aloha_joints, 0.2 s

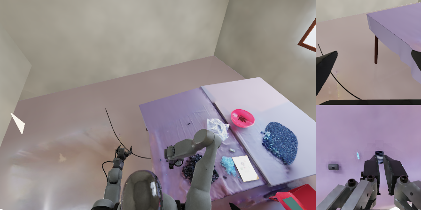R joints 46 68 -123 104 -104 32 11, 378 -159 39, -2 0 -100, -100 8 2, 11. L joints 76 -80 -32 -115 -5 24 6, 539 230 172, 95 -11 -29, -12 -99 -2, 98. Camera -84 -57 1348, 68 0 -73, -3 -100 -2
[1.324, -1.403, -0.552, -2.001, -0.095, 0.423, 0.106, 1.00, 0.800, 1.191, -2.138, 1.808, -1.807, 0.556, 0.192, 0.11]

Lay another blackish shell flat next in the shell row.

[1.324, -1.403, -0.552, -2.001, -0.095, 0.423, 0.106, 1.00, 0.756, 1.231, -2.076, 1.621, -1.523, 0.643, 0.140, 0.00]
